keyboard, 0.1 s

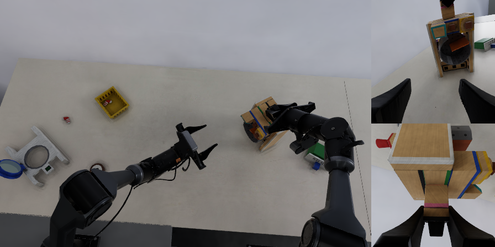R 277 732 348, -33 71 62, -88 1 -48, 31. L 78 832 301, 82 18 53, 49 25 -84, 66. Camera 966, 0 92 39, 100 0 0

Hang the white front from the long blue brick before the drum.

R> x31 L> a27 f1 s9 k4 j2 x1
